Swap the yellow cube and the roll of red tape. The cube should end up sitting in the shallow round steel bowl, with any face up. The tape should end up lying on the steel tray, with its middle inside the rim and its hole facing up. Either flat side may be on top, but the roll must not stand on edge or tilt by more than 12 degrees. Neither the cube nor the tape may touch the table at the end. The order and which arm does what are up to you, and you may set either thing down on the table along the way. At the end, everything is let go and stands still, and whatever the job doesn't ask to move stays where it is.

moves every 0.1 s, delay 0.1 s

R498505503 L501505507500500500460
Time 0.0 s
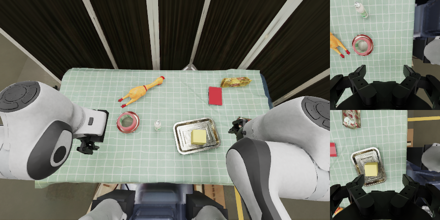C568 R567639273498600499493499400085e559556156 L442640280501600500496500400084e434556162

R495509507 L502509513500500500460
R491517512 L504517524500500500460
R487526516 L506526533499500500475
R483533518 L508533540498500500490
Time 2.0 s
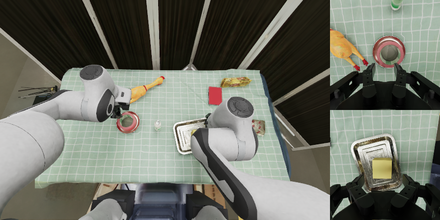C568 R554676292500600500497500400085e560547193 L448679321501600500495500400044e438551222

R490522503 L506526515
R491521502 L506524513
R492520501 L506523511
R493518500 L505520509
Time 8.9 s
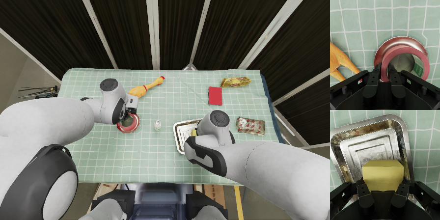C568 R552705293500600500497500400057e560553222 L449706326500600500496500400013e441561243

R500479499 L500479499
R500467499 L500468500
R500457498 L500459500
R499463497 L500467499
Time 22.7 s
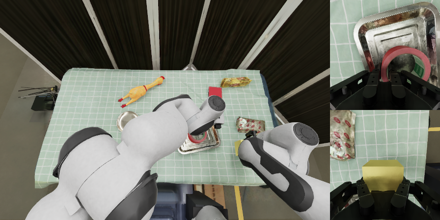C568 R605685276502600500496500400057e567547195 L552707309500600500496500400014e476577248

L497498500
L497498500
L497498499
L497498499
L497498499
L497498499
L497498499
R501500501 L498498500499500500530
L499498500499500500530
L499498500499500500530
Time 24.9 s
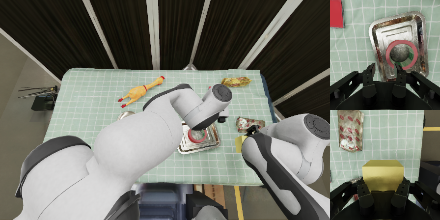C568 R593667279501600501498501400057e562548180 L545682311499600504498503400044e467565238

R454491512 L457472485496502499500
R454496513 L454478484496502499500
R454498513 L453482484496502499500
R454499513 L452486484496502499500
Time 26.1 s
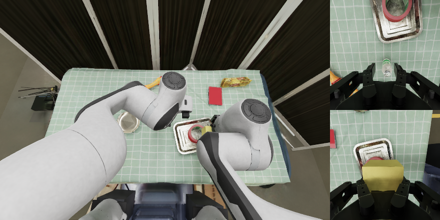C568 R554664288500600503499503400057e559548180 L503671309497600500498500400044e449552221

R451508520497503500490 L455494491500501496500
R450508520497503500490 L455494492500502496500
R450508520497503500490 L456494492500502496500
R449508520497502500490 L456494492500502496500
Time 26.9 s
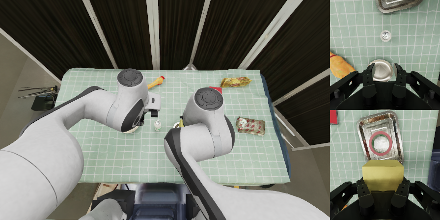C568 R525663296500600503498503400057e556547192 L471668309497600500498500400044e441548210

R448509520497502500490 L458494493500501496500
R448509519497502500490 L458494493500502496500
R449509519497502500490 L458494493500502496500
R450509519497502499490 L458494493499502497500
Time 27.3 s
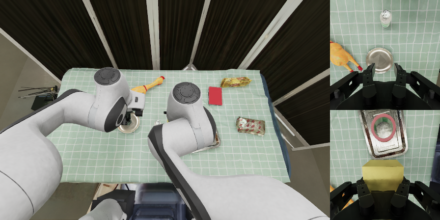C568 R510663299498600503498502400057e554548200 L456666309498600500498500400044e438548206

R451509520497502498490 L457494493499502497500
R452509521497502498490 L457494493499502497500
R451509521498501498490 L456494493499503498500
R451510521498501498490 L456493492499503498500
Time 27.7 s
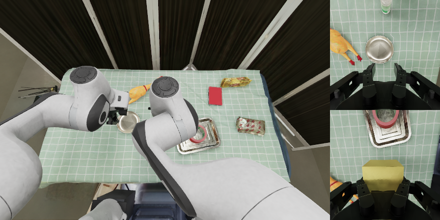C568 R498663302498600502498502400057e551549207 L444665309499600500499500400044e436547204

R451510521498501497490 L456493492499503498500
R451510521498502497490 L455493492499503499500
R450510521498502498490 L455493493499503499500
R450510521498502498490 L455493493499503499500
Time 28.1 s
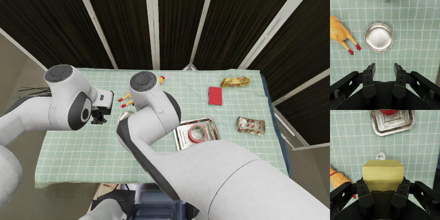C568 R482663306498600501498501400057e548552217 L428664308500600500499500400044e434547202

R450511522498502498490 L455493494499503499500
R451515522499502498490 L455492495499503500500
R451519522 L455491497499503500500
R453526521 L455490499499503499500
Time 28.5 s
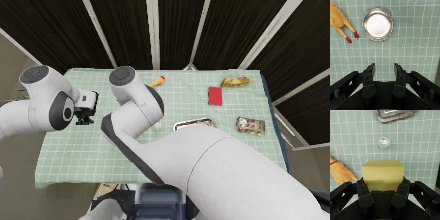C568 R468665309498600501498501400057e543557225 L413663307499600501499501400044e432547201

R455532520498502498490 L454490500499503499500
R460539519498502498490 L453491501498503499500
R464544519499502498490 L453493501498503500500
R471550518499502498490 L457496502498503500500
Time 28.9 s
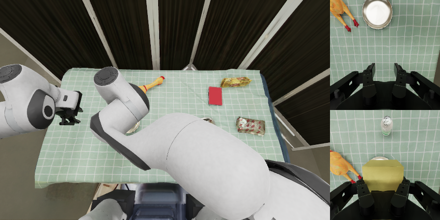C568 R457673311499600500499500400057e537564234 L399659306500600502499502400044e431547201

R475553518 L461498504497503500500
R480555517 L474501505497503500500
R484555516502503499490 L486503506497504500500
R487551515502503500490 L495505506497504500500
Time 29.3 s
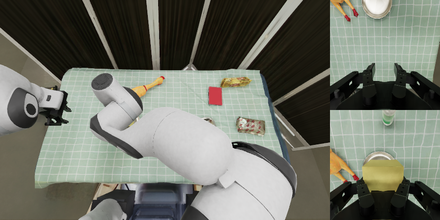C568 R453685313499600498499498400057e533570241 L391658306500600502500502400044e430547202

R490542513502503500490 L498505505497504499500
R492536512 L499504505497503499500
R494530512502502499490 L499503505497503499500
R494526511502502499490 L499503505498502499500
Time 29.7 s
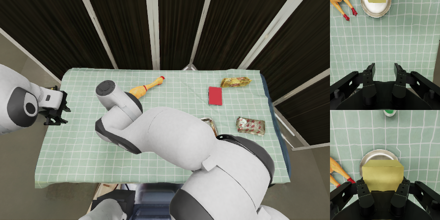C568 R452695314499600498498498400057e530575245 L391659306500600500497500400044e429548204

R494524510502502499490 L500502505
R494522510502502500490 L501502503
R495522509502502500490 L503501502
R496522509502503500490 L504499500
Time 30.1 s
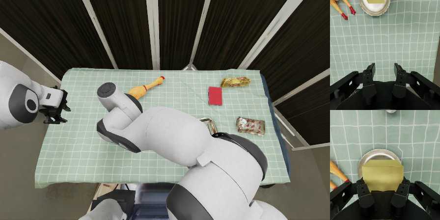C568 R451698314499600498499498400057e529577246 L390660307499600499496499400044e429548206

R496522509502503500490 L504498500
R496521509502502499490 L503498499
R495518509502502499490 L502498499
R495515509502502499490 L502498499
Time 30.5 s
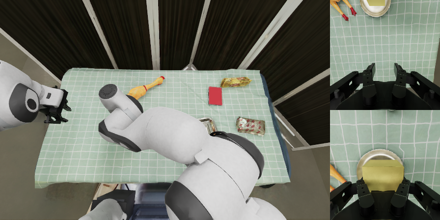C568 R451701314499600498499498400057e528578247 L391660307500600499497499400044e429548206

R495512509503502500490 L501498499
R496511509503502500490 L501498498
R497511509502503500490 L501498498
R497512508502503499490 L501498498
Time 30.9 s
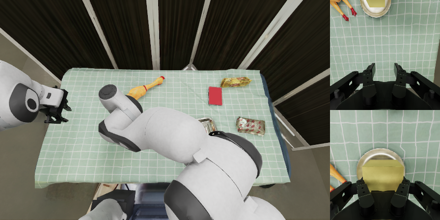C568 R451702315500600499498499400057e528580248 L391660307501600499497499400044e429548206

R497511507 L501498498
R497509505 L501498498
R497505503 L501499498
R498501501 L501499498
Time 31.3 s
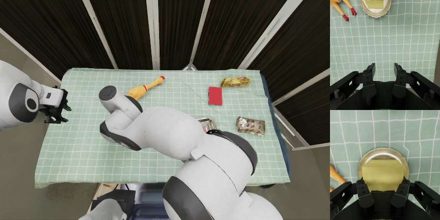C568 R450705316500600500496500400057e527581249 L391659308501600499497499400044e429548206

R499497500 L501500498
R500497499 L501501498
R501498498 L500502498
R502498498 L500502498
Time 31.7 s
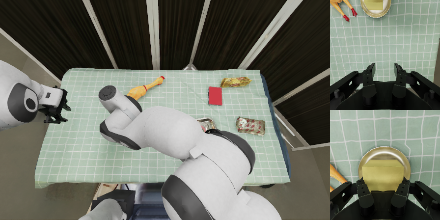C568 R449705317500600500496500400057e527582249 L391659307501600500497500400044e429548205

R502498498 L500502499
R502498498
R502498498
R502498498
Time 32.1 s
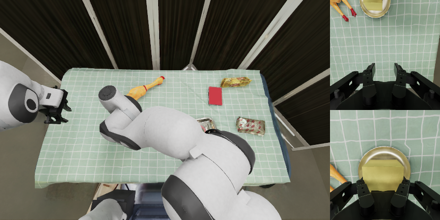C568 R449705317500600500496500400057e527582249 L391660307501600499497499400044e429548205

R502498498
R502498499500500500527
R501498500500500500527
R501498500500500500527
R502498500500500500522
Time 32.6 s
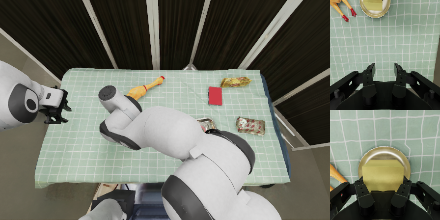C568 R449705317500600500496500400075e527582249 L391659307501600499497499400044e429548205

R503493498500500500510
R504488497
R505480496
R505473495
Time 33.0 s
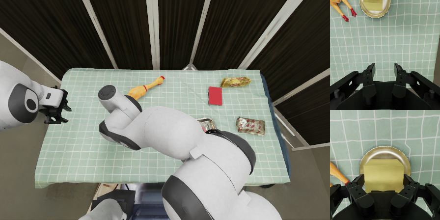C568 R449703317499600501496501400084e527580248 L391659307501600499497499400044e429548205

R506464493
R505456492
R506452489
R507450488497500501500
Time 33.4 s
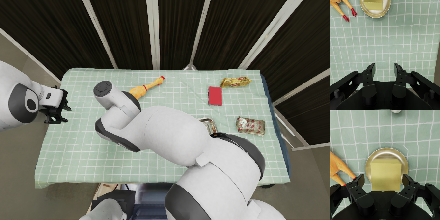C568 R450691318501600504496504400084e529576244 L391659307501600500497500400044e429548205

R511451486496500502500
R514453485496500502500
R518456483495499503500
R521458482495498503500
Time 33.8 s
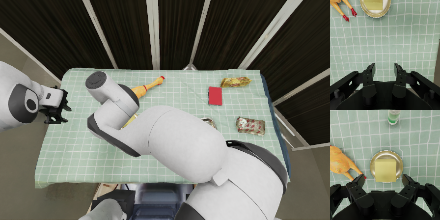C568 R453676317502600504494504400084e533568239 L391660307501600500497500400044e429548205

R524460481495498503500
R526461480496497503500
R528463479496497503500
R530464478496497503500
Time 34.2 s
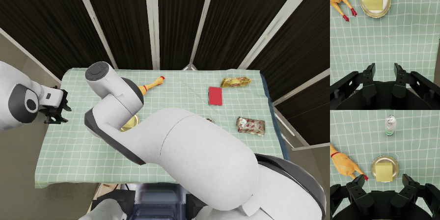C568 R461663314502600503494503400084e539561230 L391660307501600500497500400044e429548205

R532466477496497502500
R534467477497497502500
R534469476497497503500
R535470476497497503500
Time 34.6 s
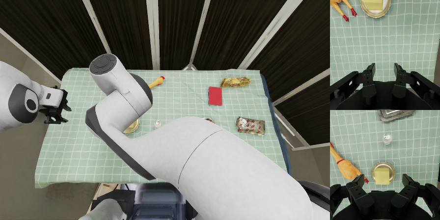C568 R471652311503600503494503400084e544555221 L391660307501600500497500400044e429548205

R536471476497497503500
R536472476497498503500
R536472477497498503500
R536472477497497504500
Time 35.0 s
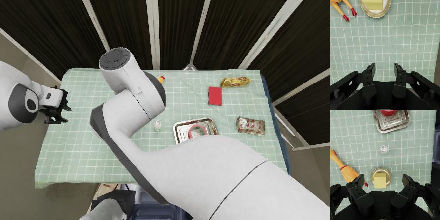C568 R482643306503600502493502400084e549551211 L391660307501600500497500400044e429548205

R536472478497497504500
R536472479498497504500
R532474480498497504500
R528477481498497504500
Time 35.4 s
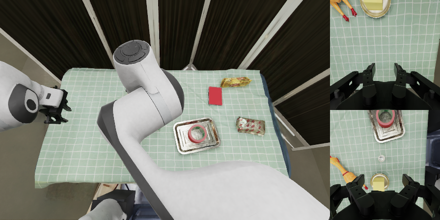C568 R493635303503600502493502400084e552548201 L391660307501600500497500400044e429548205

R517486484498497504500
R507494488497497504500
R500500491497497504500
R497503493497497504500
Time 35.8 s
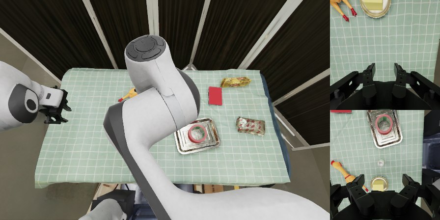C568 R498631301504600502492503400084e554548196 L391660307501600500497500400044e429548205

R496503495497496505500
R496502495497496505500
R497501497498497504500
hold
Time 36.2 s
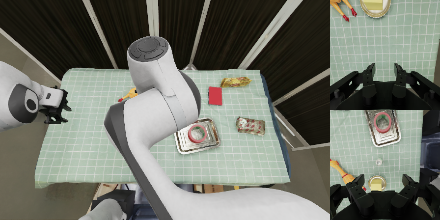C568 R497632300501600500495500400084e554548196 L391660307501600500497500400044e429548205

hold
hold
hold
hold
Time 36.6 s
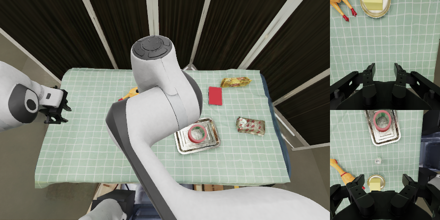C568 R497632299500600499496499400084e554548196 L391660307501600500497500400044e429548205

hold
hold
hold
hold
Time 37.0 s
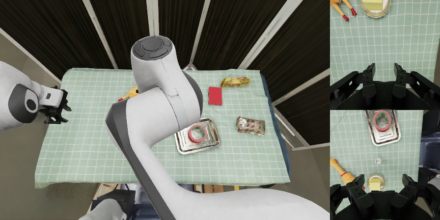C568 R497632299500600499495499400084e554548195 L391660307501600500497500400044e429548205

hold
hold
hold
hold
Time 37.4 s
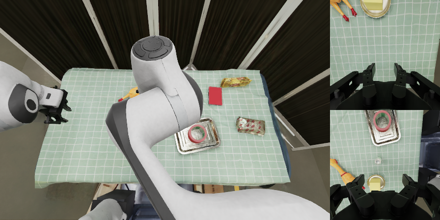C568 R497632299500600500495500400084e554548195 L391660307501600500497500400044e429548205

hold
hold
hold
hold
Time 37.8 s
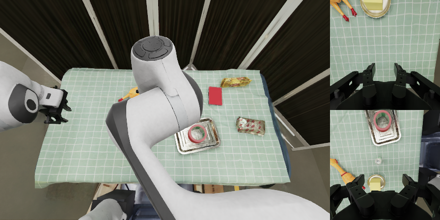C568 R497632299500600500495500400084e554548195 L391660307501600500497500400044e429548205

hold
hold
hold
hold
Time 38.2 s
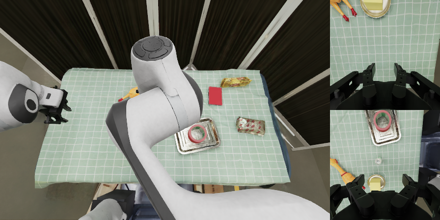C568 R497632299500600500495500400084e554548195 L391660307501600500497500400044e429548205

done
